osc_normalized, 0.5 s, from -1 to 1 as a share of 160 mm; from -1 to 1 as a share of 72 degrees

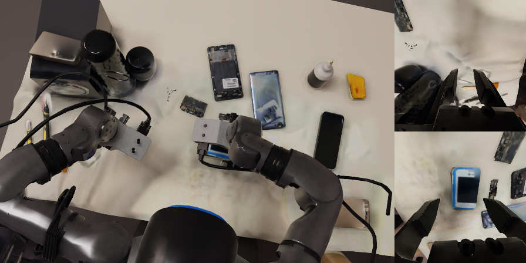R 256 -27 57, -5 13 -99, 100 4 -4, 79. L 213 212 83, 1 -7 -100, -97 25 -3, 29. Camera 102 9 965, 18 4 -98, 23 -97 0

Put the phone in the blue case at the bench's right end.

[0.003, -0.017, 0.000, -0.004, 0.001, -0.003, -0.93, -0.163, 0.260, 0.004, 0.033, 0.006, -0.081, 0.28]
